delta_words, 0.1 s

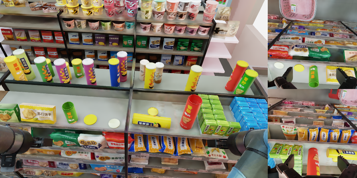R 361 646 375, 0 87 50, -100 0 1, 88. L -353 656 371, 1 89 46, -100 2 -2, 88. Camera 939, 2 69 72, 100 -3 0

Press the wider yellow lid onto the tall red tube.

R right 1 up 3 away 9 tipaway 0
